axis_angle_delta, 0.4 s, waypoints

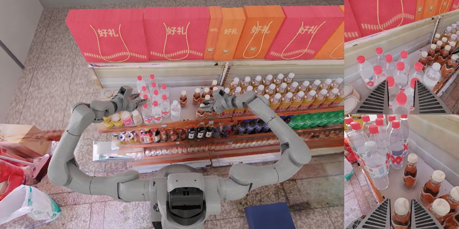R 550 -153 167, 36 61 -71, 86 -51 0, 40. L 519 216 307, 63 -44 -64, -57 -82 0, 52. Camera -140 42 1267, 50 0 -87, -1 -100 -1

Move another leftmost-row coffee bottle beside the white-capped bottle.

right position: 0.4 0.2 -0.8; rotation: -0.14 -0.84 -0.52 0.9; gripper: 1.8
left position: 0.0 0.0 0.0; rotation: -0.91 0.29 -0.29 0.1; gripper: 5.4
